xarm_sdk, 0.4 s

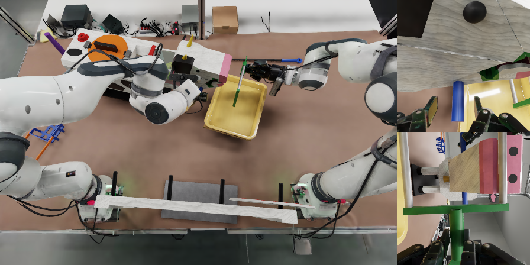R 534 -201 259, 25 97 -1, 0 1 100, 20. L 386 22 270, 60 -36 -72, -24 -93 26, 52. Camera -85 10 1040, 35 2 -94, 0 -100 -2
right.set_servo_cartesian([533.9, -201.1, 258.9, 90.8, 0.0, 165.4])
right.set_gripper_position(206)
left.set_servo_cartesian([385.7, 22.4, 270.0, 159.7, -40.2, -1.1])
left.set_gripper_position(520)

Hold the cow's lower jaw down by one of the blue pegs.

right.set_servo_cartesian([533.8, -201.3, 258.8, 90.7, 0.0, 165.4])
right.set_gripper_position(3)
left.set_servo_cartesian([385.3, 22.6, 269.9, 159.9, -40.2, -1.1])
left.set_gripper_position(2)
